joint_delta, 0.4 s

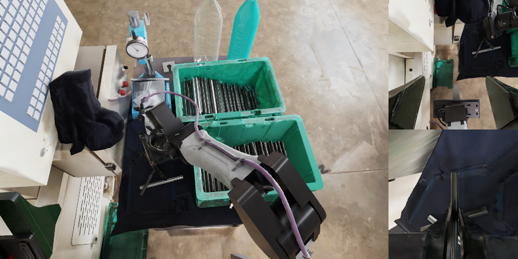R joints 37 119 79 -17 -22 16, 333 114 40, 18 61 -77, 52 -73 -45, 10. L joints 8 48 93 -81 7 5, 155 234 369, 81 -1 -59, -1 -100 0, 87. Camera 107 -10 706, 43 -2 -90, -5 -100 0

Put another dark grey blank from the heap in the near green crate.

R558296339578671718490 L500500500500500500501
